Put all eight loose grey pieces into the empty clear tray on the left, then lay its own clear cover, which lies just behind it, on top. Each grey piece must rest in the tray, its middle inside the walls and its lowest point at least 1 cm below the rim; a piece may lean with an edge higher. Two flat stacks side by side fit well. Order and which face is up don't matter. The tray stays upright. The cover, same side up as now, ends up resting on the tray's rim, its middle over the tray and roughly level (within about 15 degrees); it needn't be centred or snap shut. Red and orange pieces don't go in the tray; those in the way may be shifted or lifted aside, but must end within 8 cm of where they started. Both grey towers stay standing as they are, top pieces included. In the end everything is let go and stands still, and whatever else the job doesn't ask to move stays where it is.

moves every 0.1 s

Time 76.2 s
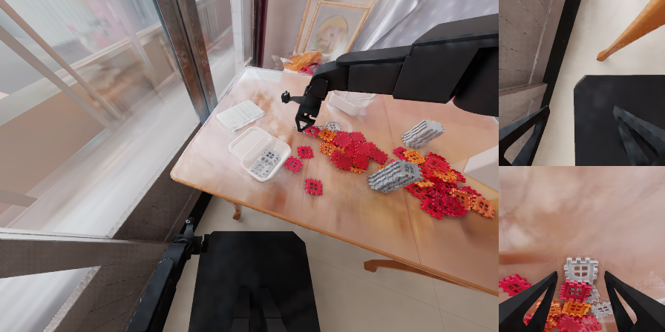C560 R554602357500600500539500592074e595515305 L439681259500595530600500498099e431594179

R501507499
R501507499
R501505500
R500503501
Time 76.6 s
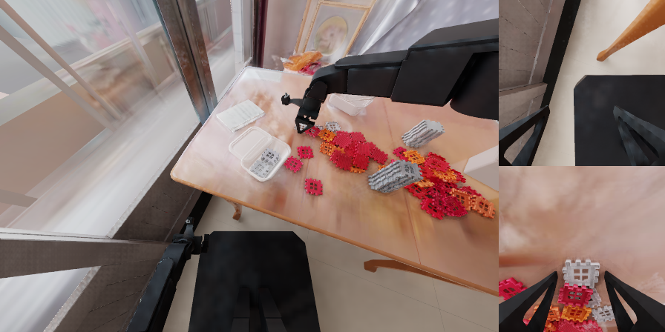C560 R554604357500600500540500592074e595516305 L439681259500595530600500498099e431594179

R499503500
R498503499499500499472
R498502499499499499472
R498500500500500500484
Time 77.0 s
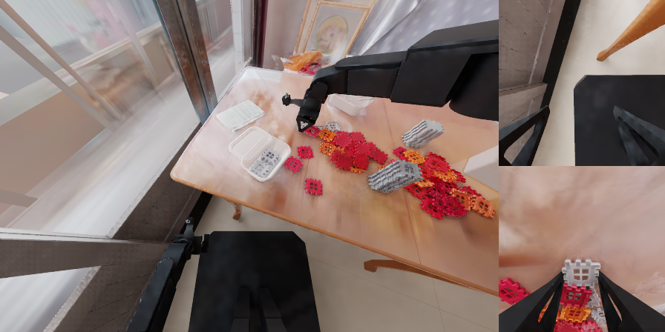C560 R555605358500600500540500592052e595516305 L439681259500595530600500498099e431594179

R498501499500500500494
R497501498499499500493
R496501498499499500493
R492499504
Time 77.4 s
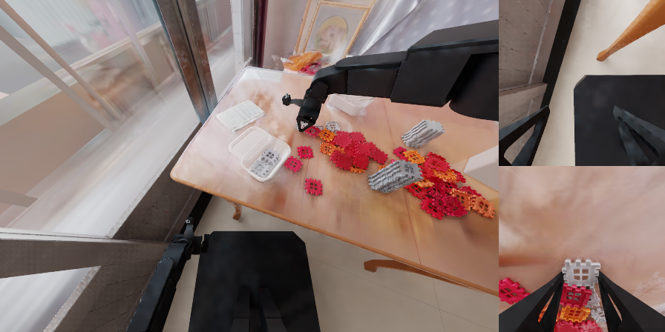C560 R555605358500600500540500592052e594517305 L439681259500595530600500498099e431594179

R486497510500499500504
R481497514
R481497515500500500490
R488488511
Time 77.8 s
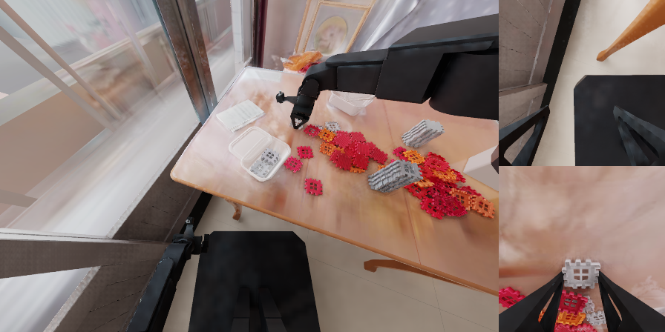C560 R550604362502600500539500592052e588517308 L439681259500595530600500498099e431594179

R492478506500501501504
R486477504
R477477505e496493501
R474465502501496503490e498487500
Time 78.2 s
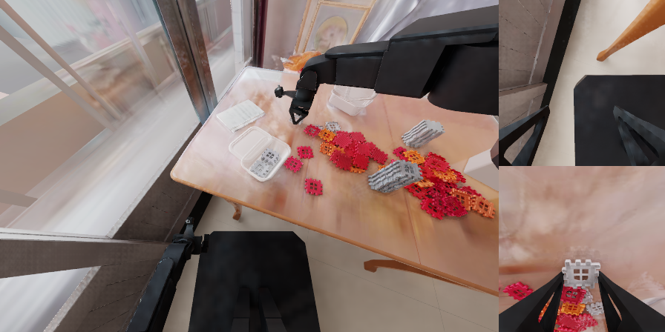C560 R548599363503600499541500591052e586515308 L439681259500595530600500498099e431594179

R473451501501491504504
R483460503502494503500
R488475506503498502500
R491493499500499502490
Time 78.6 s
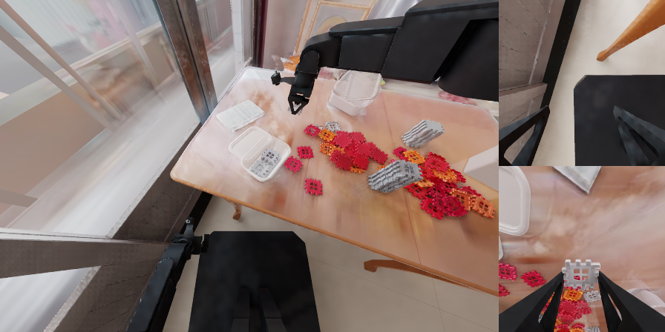C560 R545588364502600500536499593052e586510308 L439681259500595530600500498099e431594179

R491497497
R491497497500498502504
R492497497
R493497499
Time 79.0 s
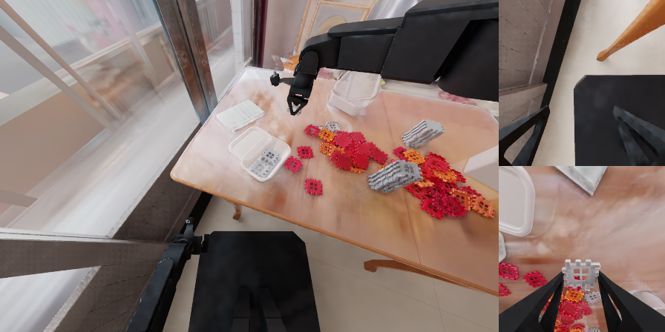C560 R543588363501600500535500594052e586510308 L439681259500595530600500498099e431594179

R496497500500500501490
R497498501
R499498501500500500504
hold
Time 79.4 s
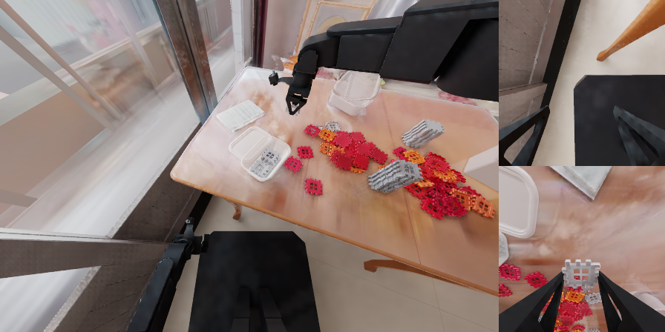C560 R542588363501600500534500594052e586510308 L439681259500595530600500498099e431594179

hold
R501499501500500500490
R501499501
R501499501500501500504
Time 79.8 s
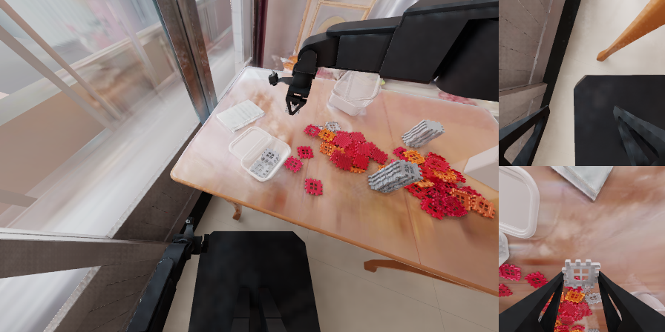C560 R542588363501600500534500594052e586510308 L439681259500595530600500498099e431594179

hold
hold
R501499501500500500490
R494499488500492500490
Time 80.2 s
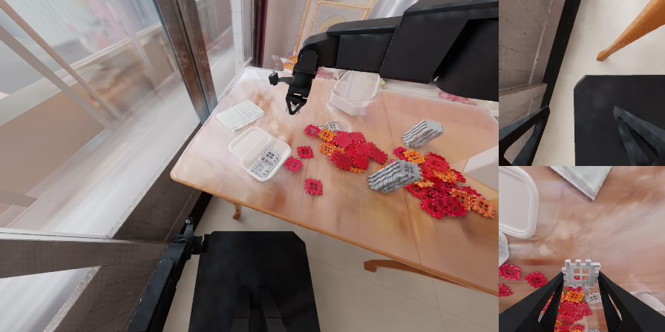C560 R542588363501600500534500594052e586510308 L439681259500595530600500498099e431594179

R486499474501485500504
R488500475500487500500
R490498474500487500500
R492498474501485499490
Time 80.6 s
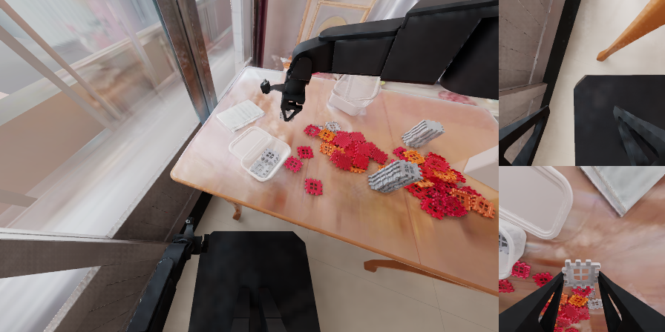C560 R535588354500600500515501599052e587509307 L439681259500595530600500498099e431594179

R494498477500487499490
R491499475500486499504
R490499472501484499500
R492498475500487500500
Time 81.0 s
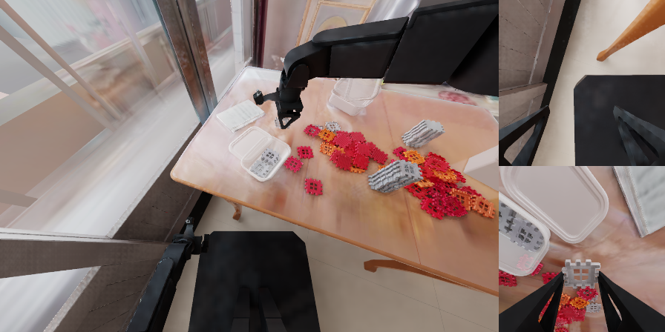C560 R529588344500600499496501600052e587508307 L439681259500595530600500498099e431594179

R493499475500487499490
R491499473501484499490
R492498476501487500504
R490498475501487500500
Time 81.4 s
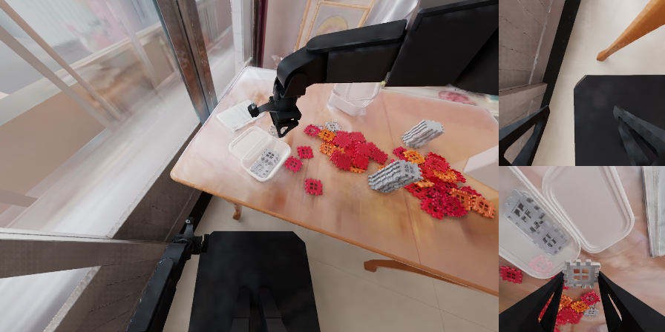C560 R525589335500600499479501598052e587508307 L439681259500595530600500498099e431594179

R487498472501483499500
R489497477500487500490
R486497476501486500490
R484497472501483500504
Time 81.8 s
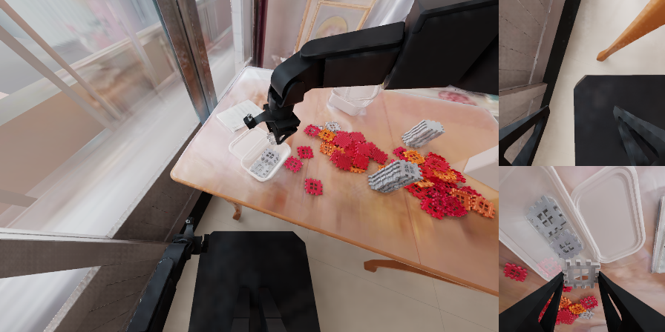C560 R521588327501600499462501593052e586507307 L439681259500595530600500498099e431594179

R485498475500486500500
R485498475501485500490
R485498472501482500490
R487498474500486501504
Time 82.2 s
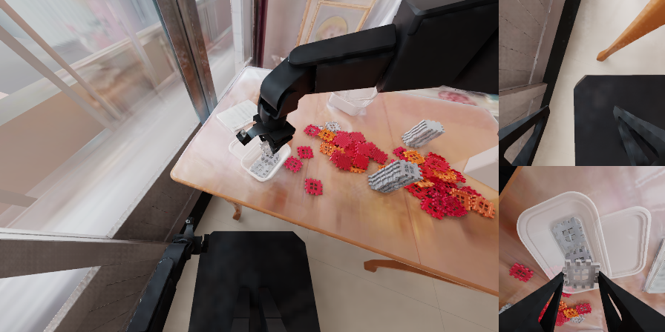C560 R515588317501600499445501583052e582508309 L439681259500595530600500498099e431594179

R486501475501485500500e491507504
R487503474501483500490
R487505475499487501490
R493513483499487500504
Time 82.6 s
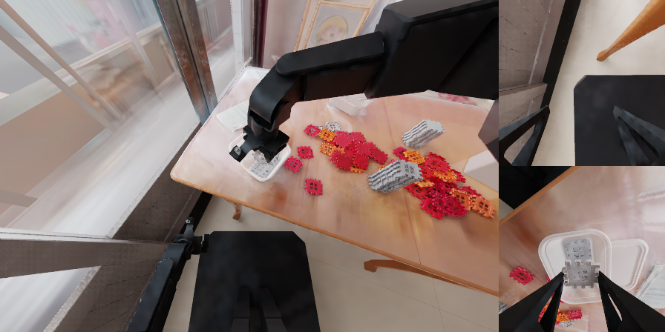C560 R510589310501600500430500571052e578510310 L439681259500595530600500498099e431594179

R498518492500486500500
R496520490499488500490
R497516496500494500490
R499512500500499500504
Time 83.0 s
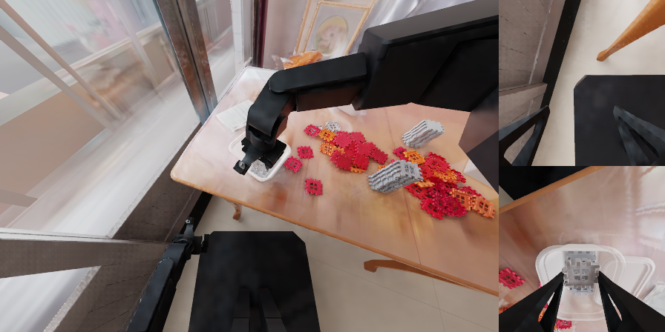C560 R509595307501600500421501562052e576515311 L439681259500595530600500498099e431594179

R500511501
R500508500501500500490
R500508500
R500508500500499500504
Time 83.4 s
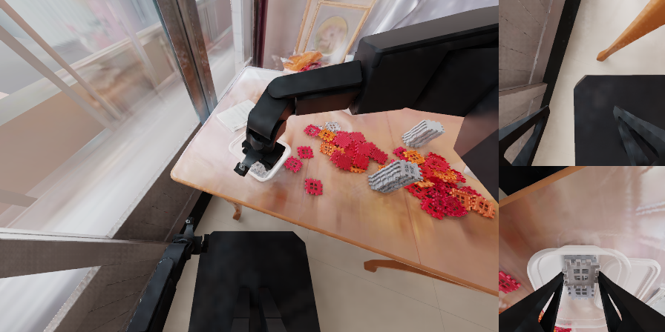C560 R509598307500600500422500562052e576518311 L439681259500595530600500498099e431594179

R500509499
R500509500501500500490
R500508500
R500505499500499500504
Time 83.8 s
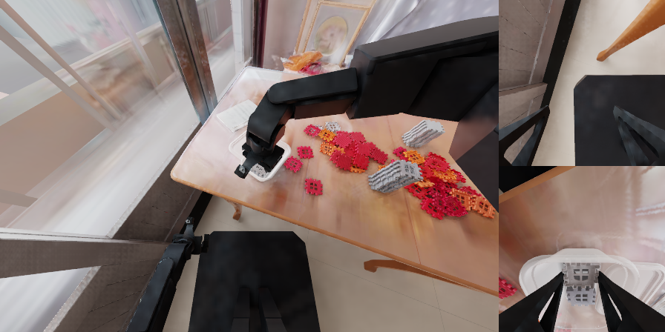C560 R509600307500600500422500562052e576520311 L439681259500595530600500498099e431594179

R500503500
R500502501501500500490
hold
R500501499500499500504
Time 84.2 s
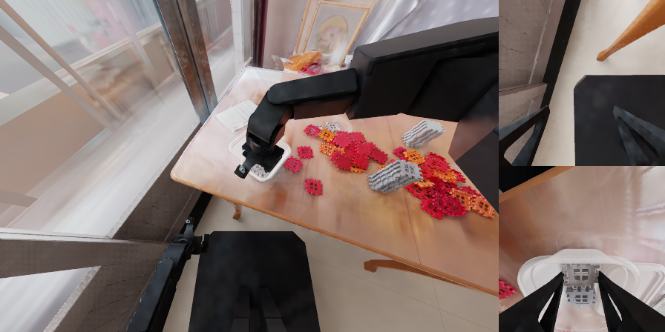C560 R509601307500600500422500562052e576521311 L439681259500595530600500498099e431594179

hold
hold
R500501500500500500490
hold
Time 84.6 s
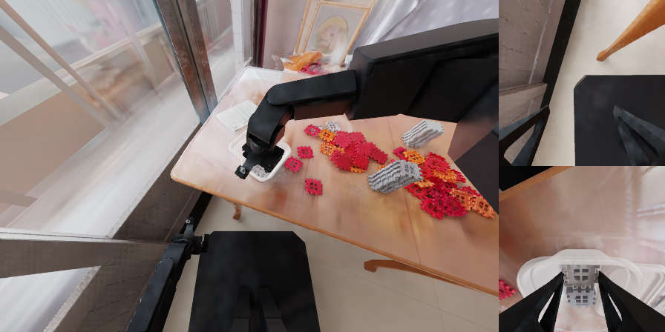C560 R509601307500600500421501562052e576521311 L439681259500595530600500498099e431594179

R500500500500500500504
hold
hold
R500499500500500500514
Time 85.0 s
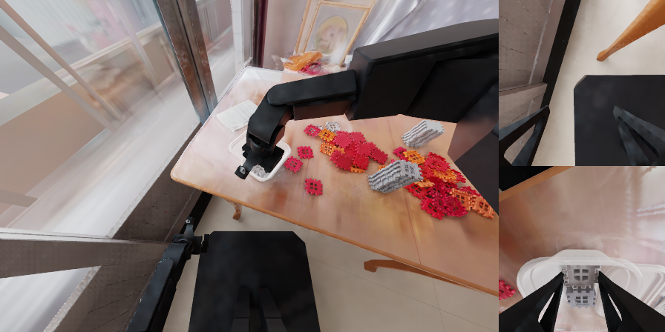C560 R509601307500600500421501562054e576521311 L439681259500595530600500498099e431594179

R500499500500500500509
R500499500500500500506
hold
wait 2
R500490501
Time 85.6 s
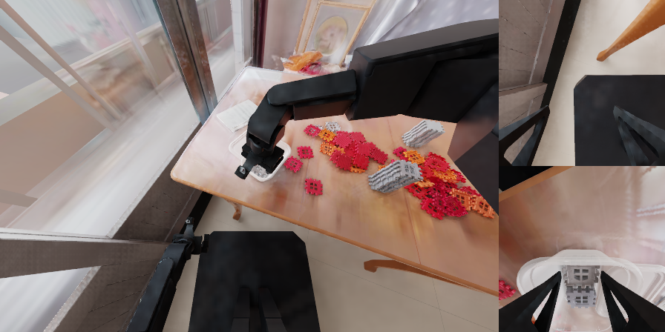C560 R509601307500600499421501562062e576520311 L439681259500595530600500498099e431594179

R500481501
R499467503
R499458503
R510470510502507500514
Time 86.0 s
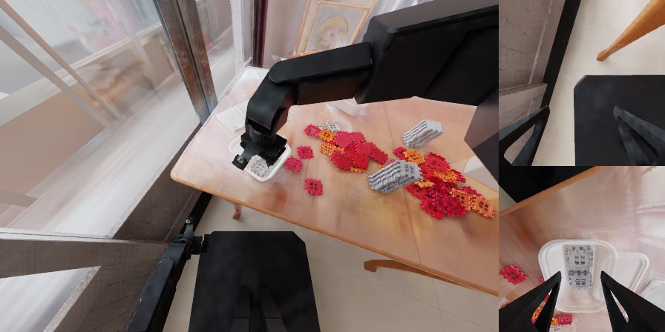C560 R509591308500600498422501563062e576513311 L439681259500595530600500498099e431594179

R521486517502514500514
R532496519499518500508
R535497522499520499500
R534497523500521498500
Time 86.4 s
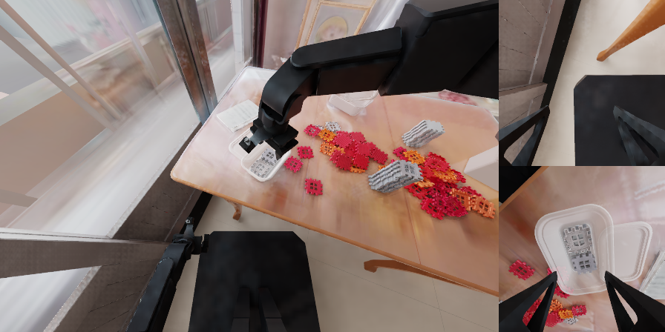C560 R518586313499600500438499579074e587507306 L441680256500595530600500499099e434593176

R534496525500521499500
R536497524500520499500
R536499525500521499500
R535499524499521499500
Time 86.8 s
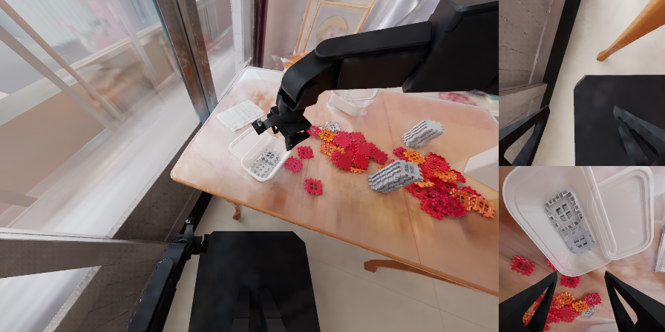C560 R526586323499600500459499591074e593507304 L439681259500595530600500498099e431594179

R535500524499521499500
R536500525500521499500
R536500523500521499500
R536500523500521499500
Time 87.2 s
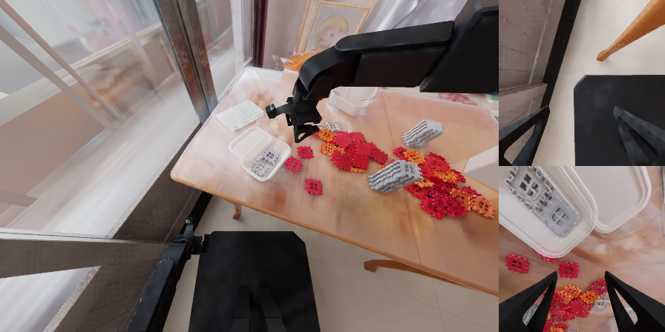C560 R538587332499600500488500599074e601507301 L439681259500595530600500498099e431594179

R536500523500521499500
R536499524500521499500
R536500523499521499500
R536500523499521499500
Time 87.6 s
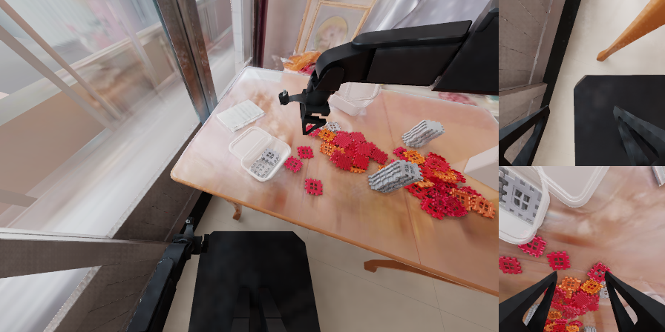C560 R549587341499600500514500599074e605507298 L439681259500595530600500498099e431594179

R537501523500521499500
R536503521500521499500
R535506519499521500500
R528515513499521500500
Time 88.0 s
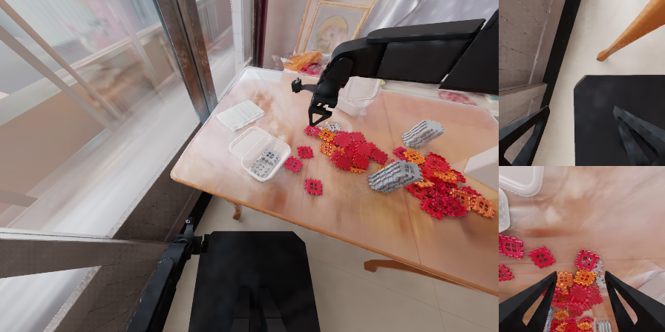C560 R559587350500600502540498591074e607508297 L439681259500595530600500498099e431594179

R522523506498520499500
R513519498497512500500
R509516497498507500500
R507514498499506500500
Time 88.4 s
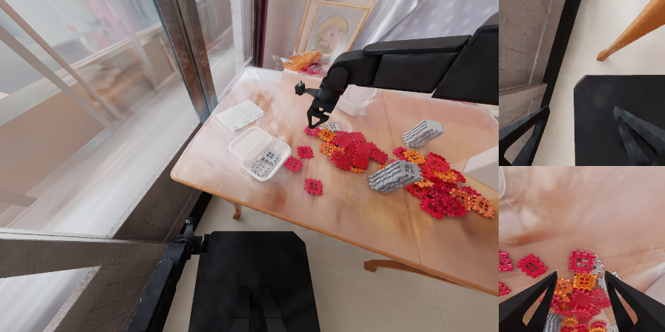C560 R562593351500600502554499584074e607511297 L439681259500595530600500498099e431594179

R507516496498505500500e499503501
R507515496498504499500e498502501
R508511497498503498500
R504509499499503500500
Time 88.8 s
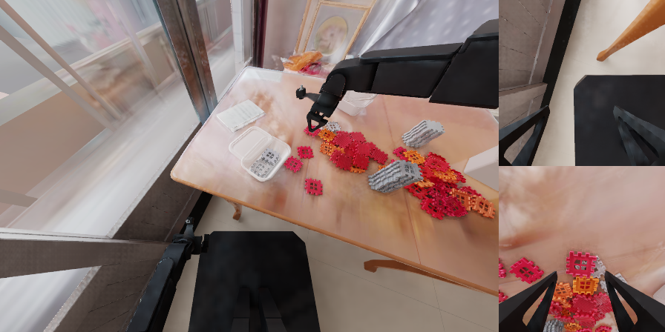C560 R563597351500600501558499582074e607512297 L439681259500595530600500498099e431594179

R503512497499503500500
R503513496
R503510497499502499500
R503507498
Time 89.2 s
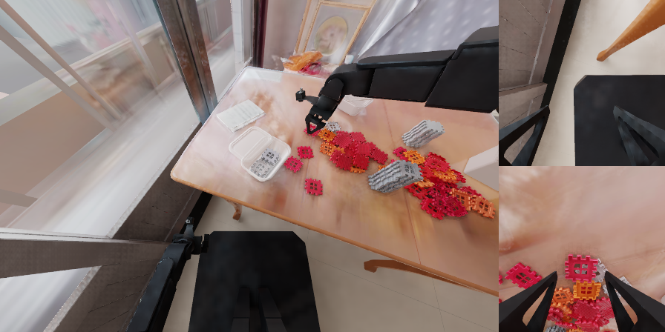C560 R563599351500600501560499580074e607514297 L439681259500595530600500498099e431594179

R502504497
R503504497
R503504497
R502503498
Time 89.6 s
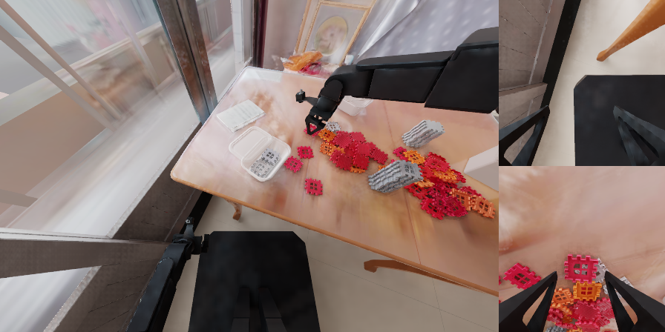C560 R564600351500600501561499580074e607514297 L439681259500595530600500498099e431594179

R501502499
hold
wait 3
R501502500500503496500
R501505500500507493500
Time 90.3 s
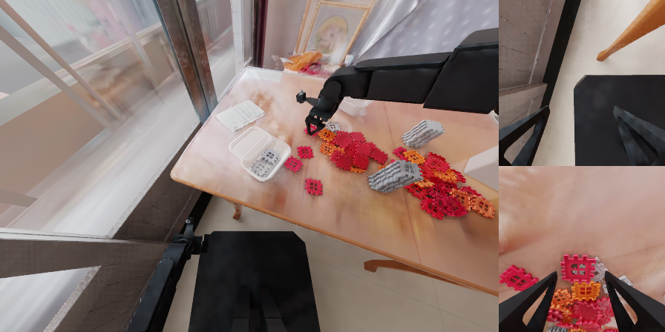C560 R565601351503600501563498578074e607514298 L439681259500595530600500498099e431594179

R497505498500503495500
R495504496
R497503497
R499502497
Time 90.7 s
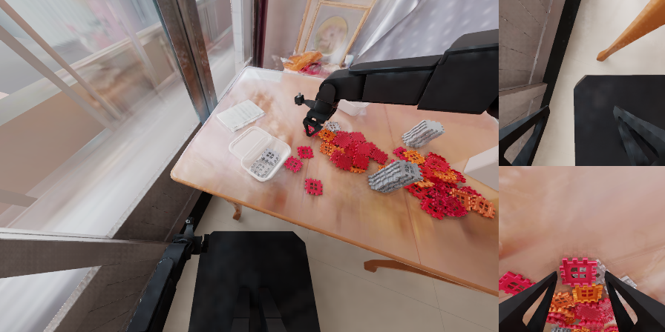C560 R565603351507600500566495575074e605515299 L439681259500595530600500498099e431594179

R499501498500499500471
R498500499500499500471
R498500499500499500483
R499499499500499500494
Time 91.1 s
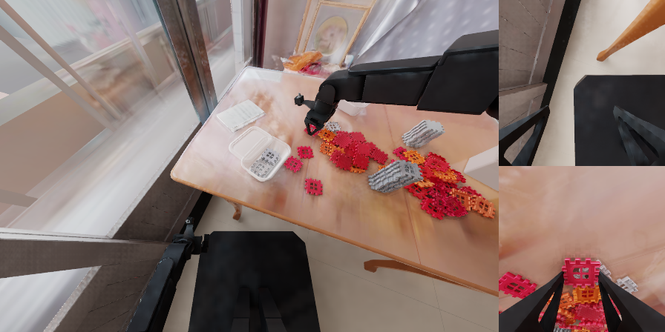C560 R565603351507600500566495575052e605515299 L439681259500595530600500498099e431594179

R499499499500499500494
R499499499500499500493
R499490499
R499481499500500500504
R494482502500492501500
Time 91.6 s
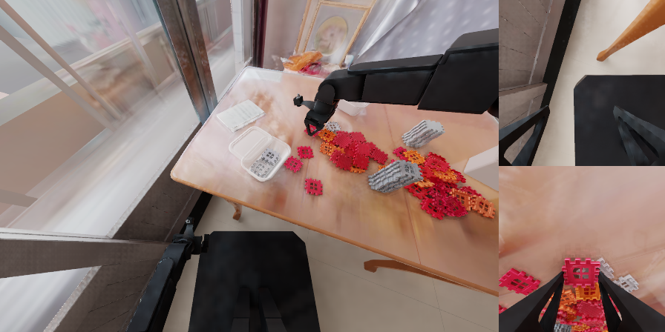C560 R563601349508600499562496578052e605514299 L439681259500595530600500498099e431594179

R491486505501484503490
R493492507501483502490
R492493509501484502504
R491493510501484502500
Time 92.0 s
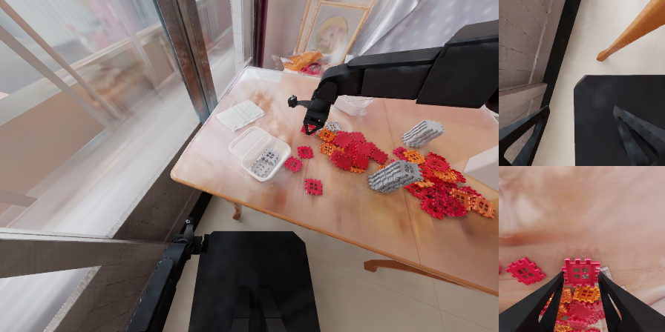C560 R559600349504600499542499591052e603513300 L439681259500595530600500498099e431594179

R493493509501483501500
R494494510501484501490
R493494510501484501490
R494494510501484501504
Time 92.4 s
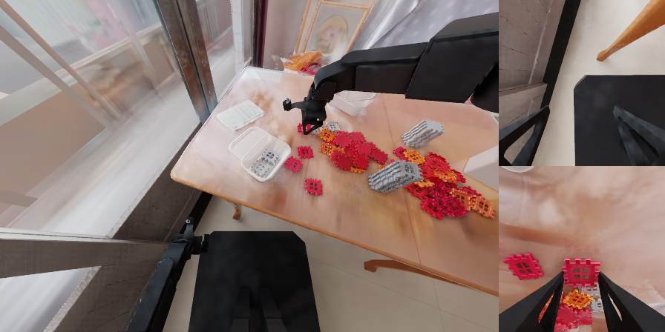C560 R555600350501600498512502599052e598513303 L439681259500595530600500498099e431594179

R492494509501483502500
R497498510502491501500
R499501509502500500490
R502504506
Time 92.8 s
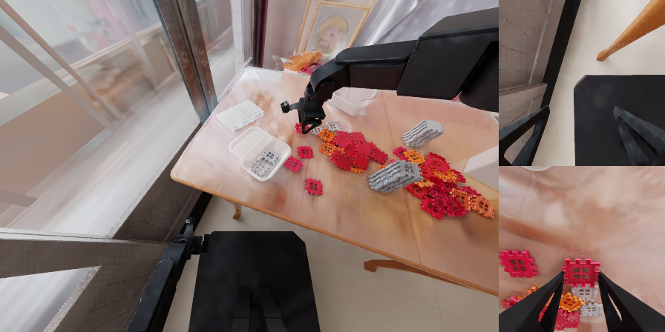C560 R553601351501600499500501600052e595513304 L439681259500595530600500498099e431594179

R501506504501501500504e501509500
R500506503e501510500
R498505503
R500503504501501501490
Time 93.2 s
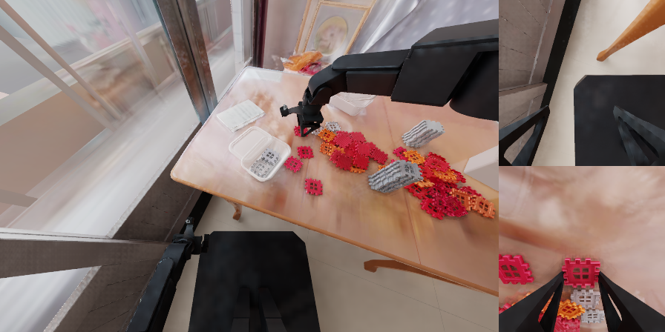C560 R553604351501600499500501600052e595516304 L439681259500595530600500498099e431594179

R500501505
R501501503500501501504
R501501503
R501500502
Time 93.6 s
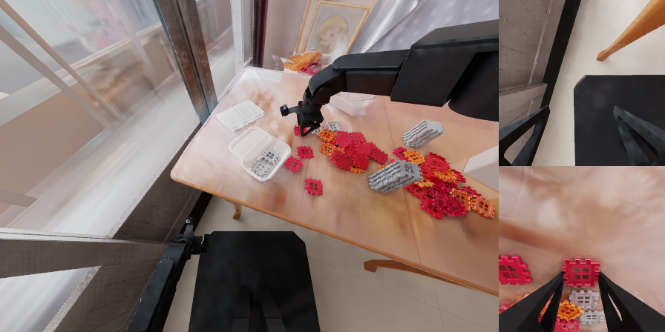C560 R553604351500600499500501600052e595517304 L439681259500595530600500498099e431594179

R501500502500502500490
R501500502
R500500502500501500504
hold
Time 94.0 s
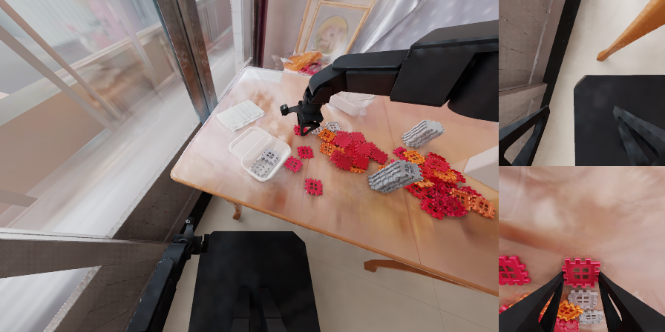C560 R553604352500600500501500600052e595517304 L439681259500595530600500498099e431594179

hold
R500500499500500500490
hold
R500500499500500500514
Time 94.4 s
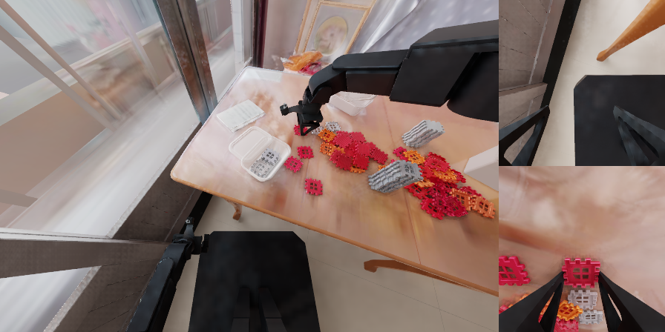C560 R553604352501600500501500600053e595517304 L439681259500595530600500498099e431594179

R500501499500500500510
R500500499500500500506
hold
hold
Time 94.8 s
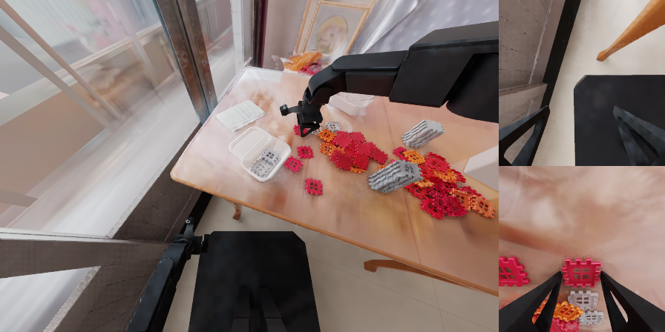C560 R553605352501600500501500600061e595517304 L439681259500595530600500498099e431594179

hold
R500482500
R500465500
R511467503501499501521
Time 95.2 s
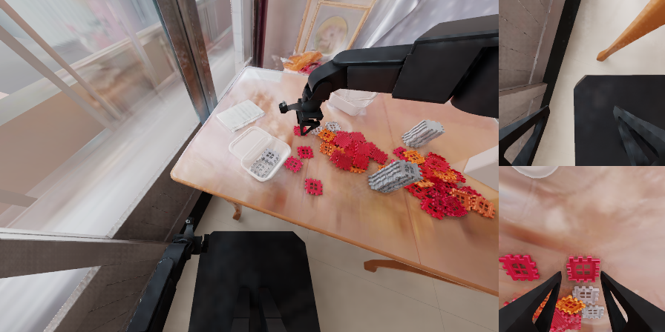C560 R552599351501600499500501600065e596515304 L439681259500595530600500498099e431594179

R526478507502500501521
R527493504501502500513
R523498504
R519500503
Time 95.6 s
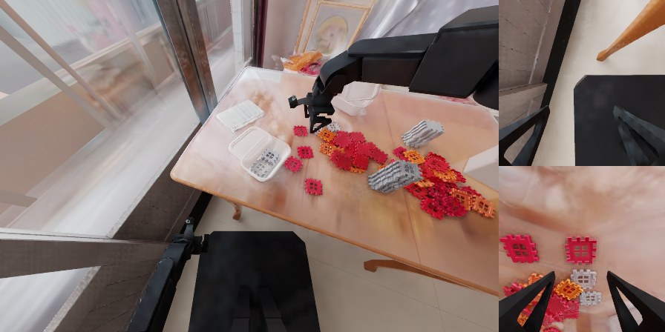C560 R559597352500600499500501600081e600512302 L439681259500595530600500498099e431594179

R520501503
R519502504
R514500503
R509501503
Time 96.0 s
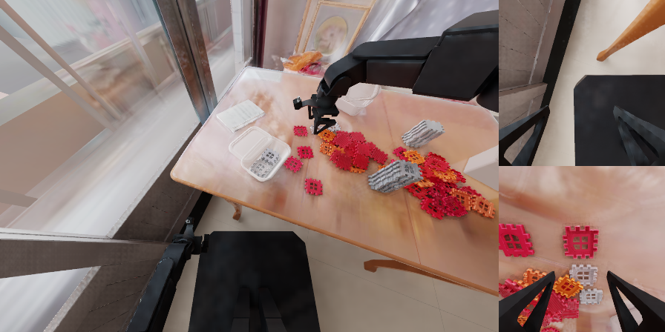C560 R563598352500600499500501600081e601513301 L439681259500595530600500498099e431594179

R507503503
R506505503
R505504503
R504502504
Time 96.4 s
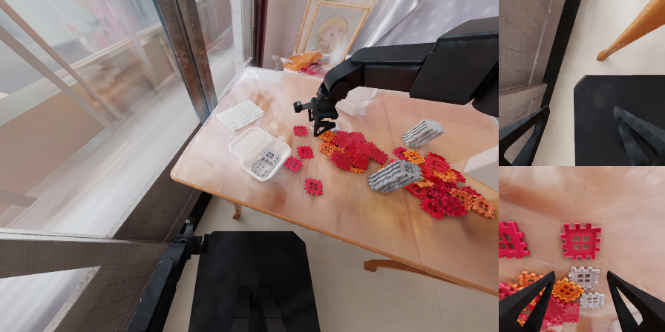C560 R564601352500600499500501600081e601515301 L439681259500595530600500498099e431594179

R502499503e503505499
R502497503
R502496503
R505496503
